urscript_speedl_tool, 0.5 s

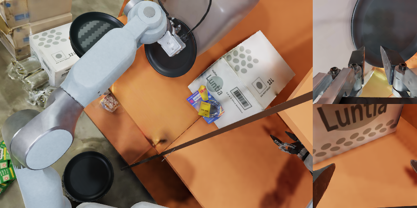R 914 703 285, -19 59 78, 96 -3 26, 101. L 324 578 555, 58 59 55, -43 80 -41, 21. Camera 1525, 37 84 39, 92 -40 0

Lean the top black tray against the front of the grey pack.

speedl(in_tool([0.000, 0.000, 0.000, 0.00, 0.00, 0.00]), a=5) # right
rq_move(0) # right
speedl(in_tool([0.001, 0.004, -0.011, 0.00, 0.00, 0.01]), a=5) # left
rq_move(199) # left
